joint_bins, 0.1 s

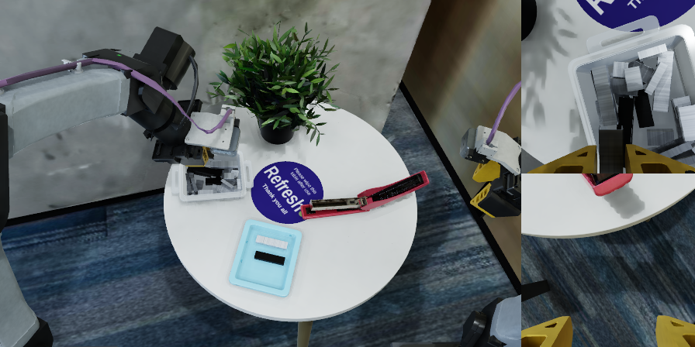R joints -28 90 60 -65 -27 -99, 254 -358 88, 15 44 -89, 94 -34 0, 42. L joints -27 105 74 -40 17 73, 339 85 74, 14 -40 -90, -96 18 -23, 11. Camera -116 3 718, 54 -2 -84, -1 -100 1

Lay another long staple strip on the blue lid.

128 128 128 128 128 128 116 123 125 125 127 127 124 15
